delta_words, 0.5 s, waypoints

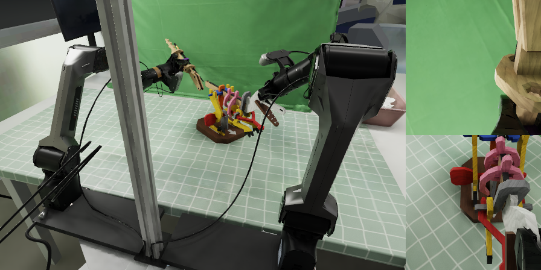R 182 317 726, -45 66 60, 80 0 60, 8. L -76 332 1061, 73 -2 68, -31 88 36, 22. Camera 531, 0 54 84, 100 0 0

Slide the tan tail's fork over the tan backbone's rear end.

R right 0 close 3 L right 15 up 14 near 13 tipaway 2 cw 2 tipright 1 close 22
